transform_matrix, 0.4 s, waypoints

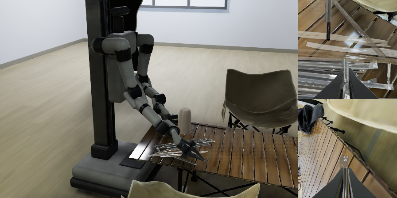R 619 -316 69, 88 -5 -47, -45 -43 -78, 7. L 415 -142 64, 48 -52 -70, -73 -68 1, 7. Base. Camera 865 -1675 875, -34 88 -34, 93 36 0
right matrix: 0.168 -0.446 0.879 0.619 -0.902 -0.430 -0.046 -0.316 0.398 -0.785 -0.475 0.069; gripper: 0.007
left matrix: 0.484 -0.730 0.482 0.415 -0.511 -0.683 -0.522 -0.142 0.710 0.006 -0.704 0.064; gripper: 0.007
base: 0.000 0.000 0.000

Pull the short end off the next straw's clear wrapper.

right matrix: 0.174 -0.447 0.878 0.618 -0.901 -0.432 -0.041 -0.315 0.397 -0.783 -0.478 0.067; gripper: 0.002
left matrix: 0.449 -0.790 0.419 0.370 -0.568 -0.614 -0.548 -0.170 0.690 0.008 -0.724 0.047; gripper: 0.002
